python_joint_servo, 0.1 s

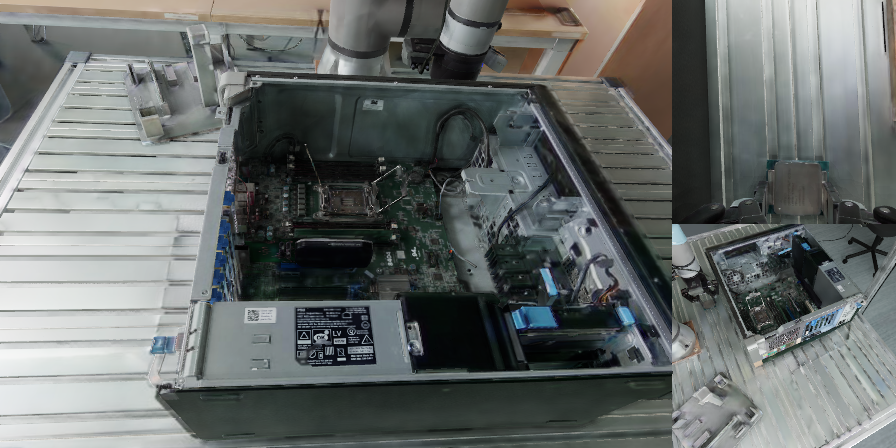R joints 90 -126 163 -127 -91 -85, 166 132 14, 1 0 -100, -100 6 -1, 43. Camera 753 -122 494, -62 10 -78, 6 99 8
arm.servo_j([1.579, -2.197, 2.836, -2.217, -1.591, -1.476])
arm.gripper.move(0.043)

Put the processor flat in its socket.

arm.servo_j([1.579, -2.192, 2.837, -2.220, -1.591, -1.476])
arm.gripper.move(0.040)
